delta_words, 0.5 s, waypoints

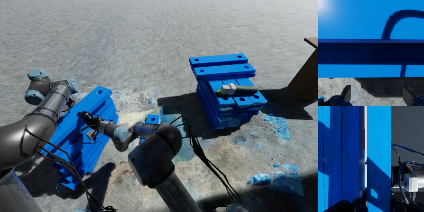R -481 681 566, -89 2 46, -1 -100 1, 35. L -628 740 639, 0 100 0, -46 0 -89, 87. Camera 1117, -2 73 68, 100 2 0

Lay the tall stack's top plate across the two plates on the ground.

R right 148 down 9 near 52 ccw 1 tipright 2 close 35 L right 0 open 1
